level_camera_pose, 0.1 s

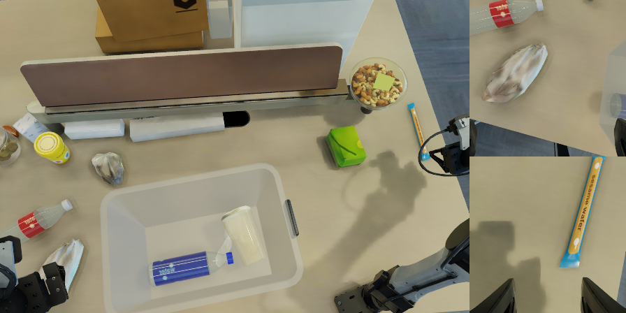R 554 835 372, -20 82 53, 94 0 35, 47. L -364 650 33, -17 89 42, 94 2 34, 98. Camera 951, 0 92 39, 100 0 0
R639709343480582553594500535047 L409663258483589542594502534098

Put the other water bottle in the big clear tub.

R639709343480582553594500535048 L404667262486590541598506520098
